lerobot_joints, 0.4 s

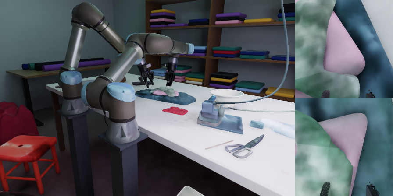R joints 103 -32 38 -81 -90 92, 724 74 83, -26 -5 -96, 95 19 -26, 45. L joints 76 -71 115 -152 -104 -94, 590 159 90, 22 -30 -93, -95 15 -27, 44. Camera -490 -863 432, 69 67 -29, 70 -72 0
{"right_j1.pos": 103.1, "right_j2.pos": -32.4, "right_j3.pos": 38.0, "right_j4.pos": -80.5, "right_j5.pos": -89.7, "right_j6.pos": 92.4, "right_grip.pos": 51, "left_j1.pos": 76.3, "left_j2.pos": -70.9, "left_j3.pos": 115.3, "left_j4.pos": -152.3, "left_j5.pos": -103.8, "left_j6.pos": -94.3, "left_grip.pos": 50}

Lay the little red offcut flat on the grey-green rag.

{"right_j1.pos": 98.8, "right_j2.pos": -49.1, "right_j3.pos": 64.4, "right_j4.pos": -95.0, "right_j5.pos": -90.2, "right_j6.pos": 71.2, "right_grip.pos": 50, "left_j1.pos": 70.6, "left_j2.pos": -77.5, "left_j3.pos": 117.0, "left_j4.pos": -146.5, "left_j5.pos": -103.9, "left_j6.pos": -84.0, "left_grip.pos": 50}
